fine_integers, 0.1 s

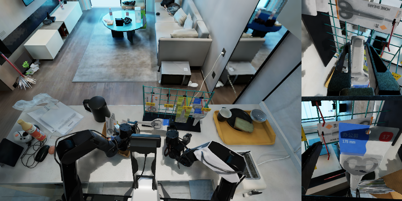R 368 -113 281, 91 7 -42, -42 -2 -91, 101. L 394 82 262, 88 -24 -42, 43 -2 90, 18. Camera -43 -19 1051, 62 2 -79, 6 -100 1
36786,-11329,28110,-15576,14566,-9266,10059,39370,8188,26229,15958,13459,7643,1830

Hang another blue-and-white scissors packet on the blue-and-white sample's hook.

37563,-11273,27524,-15645,14569,-9279,10056,39540,6856,26494,15534,13561,7406,0
